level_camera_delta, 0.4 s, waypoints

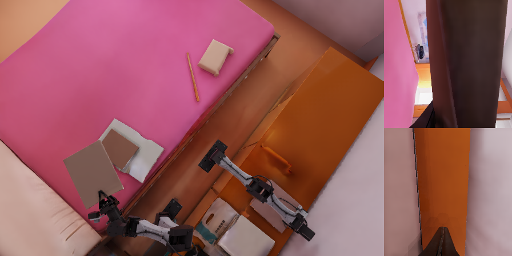R 607 1373 -322, 36 91 -21, 69 -41 -60, 0. L -435 1075 -116, -54 -4 84, 1 -100 -4, 21. Camera 1728, 0 98 19, 100 0 0

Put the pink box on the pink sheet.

R458514547525501519500 L500500500500500500479
